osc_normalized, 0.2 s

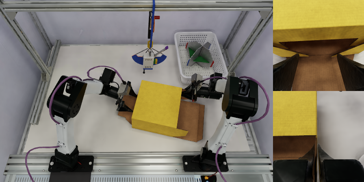R 348 -222 69, 24 96 -17, 97 -24 -2, 2. L 298 22 55, -24 -93 -28, -97 26 -2, 83. Camera -167 1 954, 51 1 -86, 0 -100 -1

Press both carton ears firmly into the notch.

[0.000, 0.000, 0.000, 0.000, 0.000, 0.000, 1.00, 0.014, 0.055, 0.009, 0.017, 0.004, 0.000, -0.99]
